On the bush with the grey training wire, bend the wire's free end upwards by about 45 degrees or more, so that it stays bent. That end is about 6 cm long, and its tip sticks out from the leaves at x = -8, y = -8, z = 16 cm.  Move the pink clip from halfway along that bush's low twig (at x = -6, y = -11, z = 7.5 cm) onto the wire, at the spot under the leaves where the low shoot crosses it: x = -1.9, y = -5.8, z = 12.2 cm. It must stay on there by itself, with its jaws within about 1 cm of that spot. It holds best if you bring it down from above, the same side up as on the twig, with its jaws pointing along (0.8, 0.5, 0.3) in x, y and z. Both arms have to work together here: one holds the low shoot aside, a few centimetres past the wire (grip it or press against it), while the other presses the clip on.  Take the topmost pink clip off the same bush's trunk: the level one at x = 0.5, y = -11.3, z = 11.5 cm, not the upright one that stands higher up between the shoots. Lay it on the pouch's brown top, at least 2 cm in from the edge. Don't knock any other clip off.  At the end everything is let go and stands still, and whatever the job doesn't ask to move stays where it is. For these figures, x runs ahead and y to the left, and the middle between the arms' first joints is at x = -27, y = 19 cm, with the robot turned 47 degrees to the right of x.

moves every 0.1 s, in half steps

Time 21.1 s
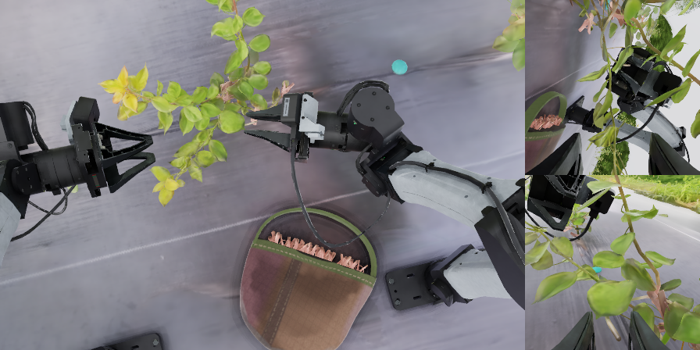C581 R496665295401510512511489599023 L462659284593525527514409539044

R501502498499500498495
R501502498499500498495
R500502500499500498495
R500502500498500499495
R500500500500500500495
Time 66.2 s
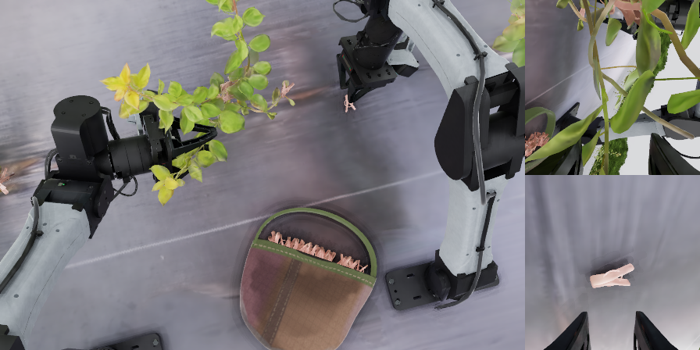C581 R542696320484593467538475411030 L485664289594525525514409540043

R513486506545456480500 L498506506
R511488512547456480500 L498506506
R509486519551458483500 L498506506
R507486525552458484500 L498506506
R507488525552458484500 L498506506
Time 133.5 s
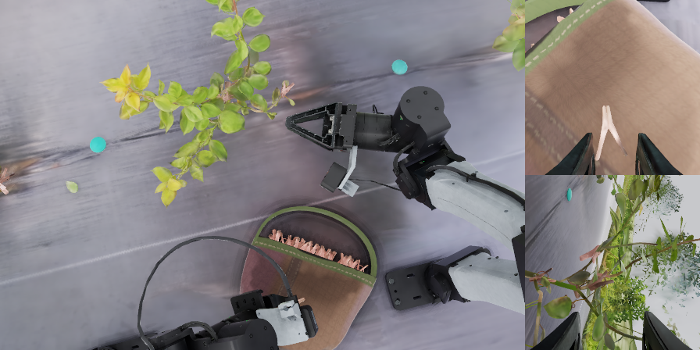C581 R513666296401509513489402484040 L517691223566572522532499405029

L495504503
L495502503
L497502503
L497502503
L497502503
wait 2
L492492498
L485482496
L479468494
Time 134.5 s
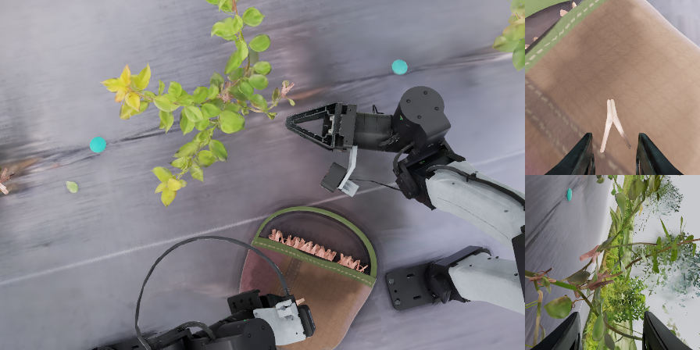C581 R513666296401509513489402484040 L515691223565573522533499406029

L477454492
L482428489502502494500
L484404489503502490500
L486384490503502488500
L487376488503502490500
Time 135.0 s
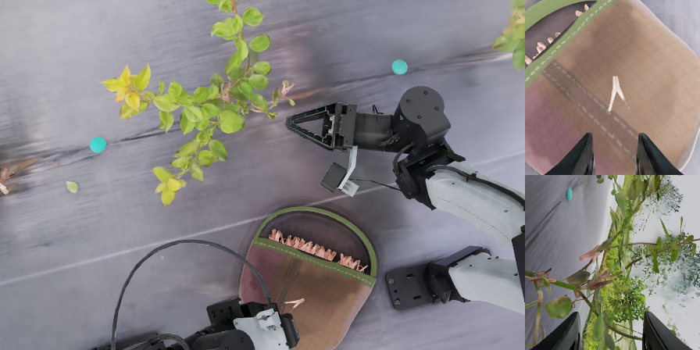C581 R513666296401509513489402484040 L507679221563574522534500406029

L490412491502502494500
L498450493
L502480494
L509480496502502494500
L517474499503502488500
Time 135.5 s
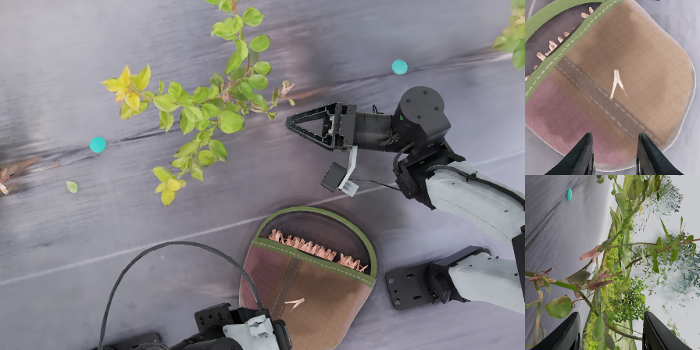C581 R513666296401509513489402484040 L504674220561576522534500406029

L521470500504502487500
L520470502504502487500
L520470502504502487500
L518472501503502488500
L515478500503502490500
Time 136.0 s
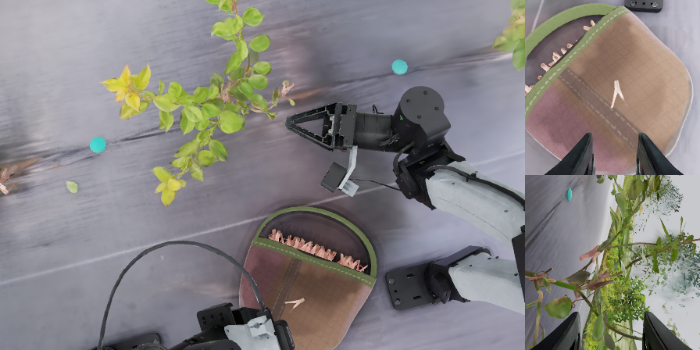C581 R513666296401509513489402484040 L506671221564573523534500406029

L509490498
hold
hold
L499504498
L496504499
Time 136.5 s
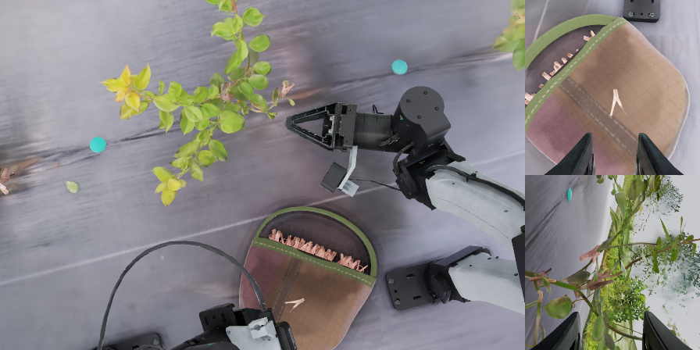C581 R513666296401509513489402484040 L507670221566572523534500406029

L496504499
L496504499
L496504499
L496504499
L496506499
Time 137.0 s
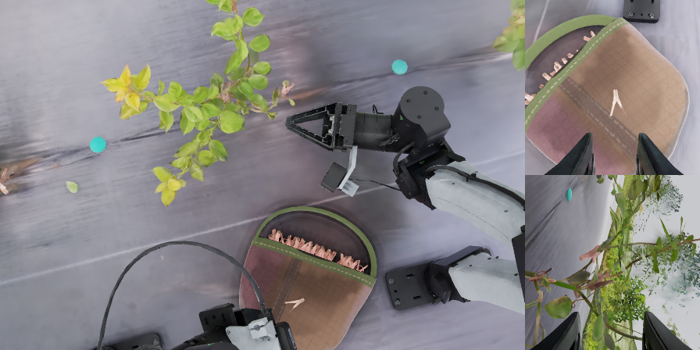C581 R513666296401509513489402484040 L507670221566572523534500406029

L496506499
L496506499
L496506499
L498506499
L498506499
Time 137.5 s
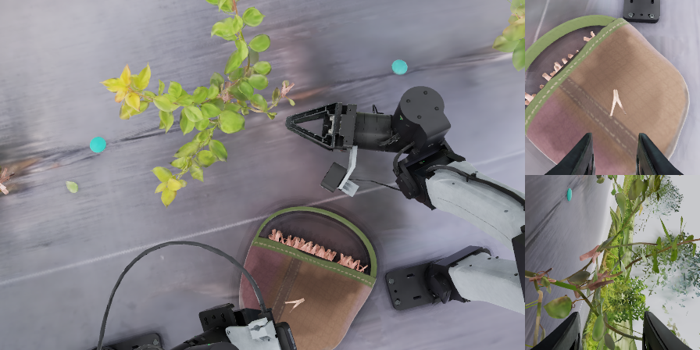C581 R513666296401509513489402484040 L507670221566571523533500406029

L498506499
L498506499
L498506499
L498504499
L498504499
L498504499
done
